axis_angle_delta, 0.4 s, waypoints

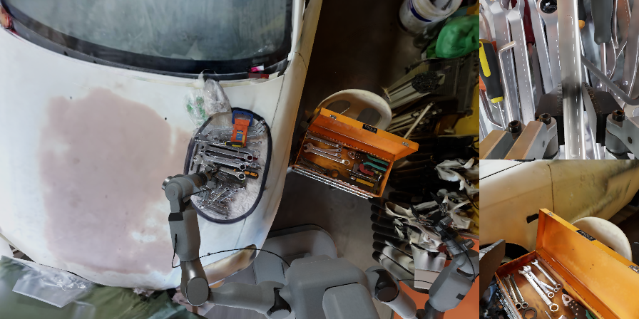R 300 -457 132, 90 35 -26, 36 -93 -1, 100. L 566 362 83, 25 -45 -86, -74 49 -46, 16. Camera 514 274 1492, 5 -1 -100, -16 -99 0

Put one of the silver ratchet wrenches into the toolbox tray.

left position: 0.4 0.0 1.7; rotation: -0.21 -0.94 -0.26 1.5; gripper: 0.0
